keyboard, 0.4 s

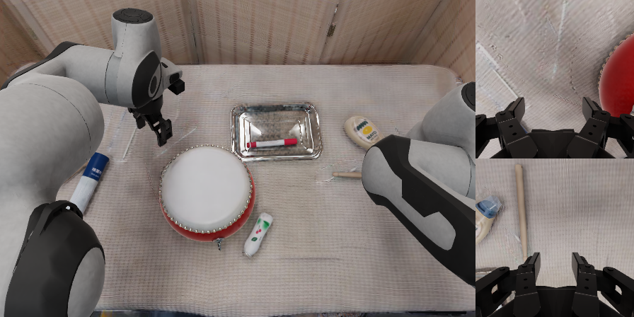R 319 694 232, 0 100 -1, -6 -1 -100, 40. L -229 762 393, -12 97 -22, 75 -5 -66, 72. Camera 873, -1 92 39, 100 1 0

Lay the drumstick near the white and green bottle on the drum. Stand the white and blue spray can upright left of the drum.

R> d12 f23 w23 L> a50 r4 s25 k2 q7 j2
